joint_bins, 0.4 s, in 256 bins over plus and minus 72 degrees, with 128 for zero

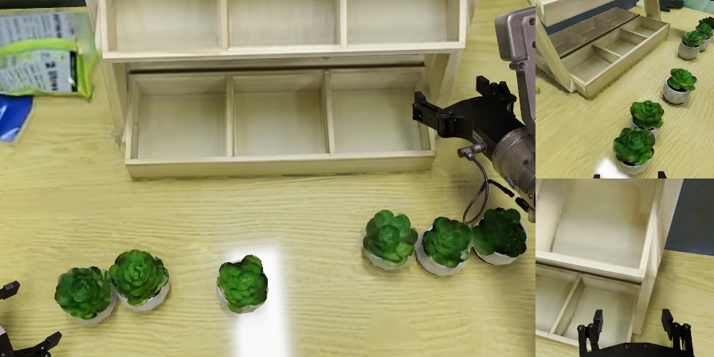R joints -7 18 -1 -126 26 62 -7, 460 -217 149, 80 15 -58, 17 -99 -2, 71. L joints 59 47 -35 -120 -26 13 -50, 269 286 92, 47 -61 -64, -80 -61 0, 71. Camera 117 36 832, 36 -4 -93, -11 -99 0

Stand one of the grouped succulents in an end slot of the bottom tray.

128 128 128 128 128 128 128 255 122 130 139 129 130 129 135 255
